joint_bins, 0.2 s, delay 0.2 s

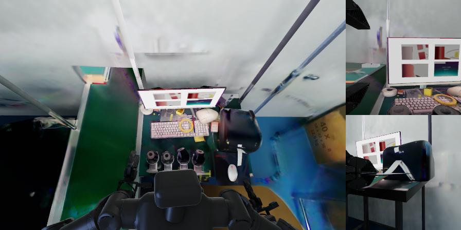R joints 43 -52 22 -60 -128 14 86, 138 -473 35, 95 30 -1, -1 0 -100, 2. L joints 53 61 -28 -147 -66 51 29, 296 212 254, 99 -17 0, 0 0 -100, 108. Camera 61 12 1287, 41 -1 -91, 0 -100 1

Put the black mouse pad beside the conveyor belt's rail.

121 135 124 138 136 133 129 0 128 128 128 128 128 128 128 255
